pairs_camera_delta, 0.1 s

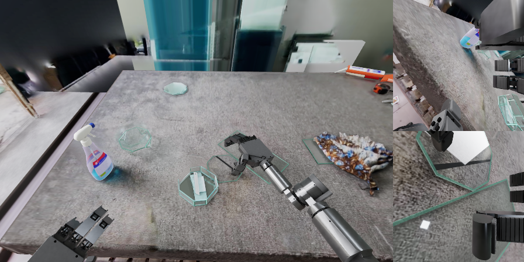R 176 128 832, -37 60 71, -14 72 -68, 121, tips -65 -31 153, -101 -167 146, -77 -188 143, -6 -90 65. L -295 314 535, 2 34 94, 14 -93 33, 78, tips -60 69 138, -74 155 130, -52 182 130, -11 105 32. Base. Camera 696, -1 -72 -69

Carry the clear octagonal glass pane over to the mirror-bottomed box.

R: position x=+7 y=+7 z=-7 rotation rx=+0.0 ry=-0.8 rz=-1.0 grip=+3 thumb thumb_x=+0 thumb_y=+0 thumb_z=+0 index index_x=+0 index_y=+1 index_z=+0 middle middle_x=+0 middle_y=+0 middle_z=+0 ring ring_x=+0 ring_y=+0 ring_z=+0 | L: position x=+0 y=+0 z=+0 rotation rx=+0.0 ry=+0.1 rz=+0.0 grip=+2 thumb thumb_x=+0 thumb_y=+1 thumb_z=+0 index index_x=+0 index_y=+0 index_z=+0 middle middle_x=+0 middle_y=+0 middle_z=+0 ring ring_x=+0 ring_y=+0 ring_z=+0 | base forward=+0 left=+0 turn_left=+0.0
